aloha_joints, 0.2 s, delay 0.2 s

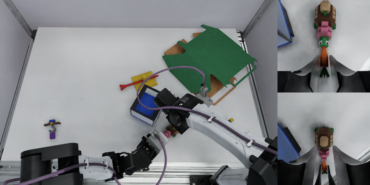R joints 41 89 62 -63 26 91, 222 -167 92, 27 -34 -90, -78 -63 0, 34. L joints -78 106 34 43 -28 -12, 152 -81 30, 60 -67 -43, -75 -66 -1, 16. Camera 1 -7 860, 42 0 -91, 1 -100 0
[-1.370, 1.846, 0.601, 0.745, -0.482, -0.213, 0.17, 0.718, 1.549, 1.076, -1.104, 0.452, 1.596, 0.38]

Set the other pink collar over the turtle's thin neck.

[-1.370, 1.846, 0.601, 0.745, -0.482, -0.213, 0.00, 0.725, 1.549, 1.042, -1.069, 0.482, 1.614, 0.39]
